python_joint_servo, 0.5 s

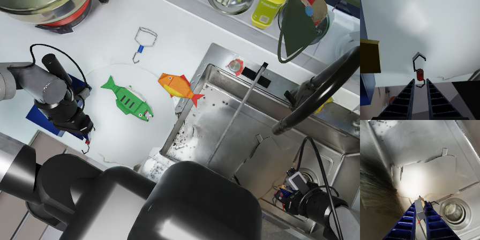R joints -37 -91 72 -110 73 -28 35, 259 -291 144, 14 47 -87, 91 -41 -8, 17. L joints -70 116 -110 -126 112 47 71, 95 350 221, -21 -30 -93, 26 -94 24, 24. Camera 116 23 1203, 17 9 -98, 47 -88 0
right.servo_j([-0.643, -1.591, 1.261, -1.928, 1.279, -0.481, 0.605])
right.gripper.move(0.017)
left.servo_j([-1.225, 2.020, -1.920, -2.207, 1.953, 0.821, 1.234])
left.gripper.move(0.024)

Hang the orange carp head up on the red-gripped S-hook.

right.gripper.move(0.000)
left.servo_j([-1.037, 1.988, -1.778, -2.205, 1.939, 0.768, 1.222])
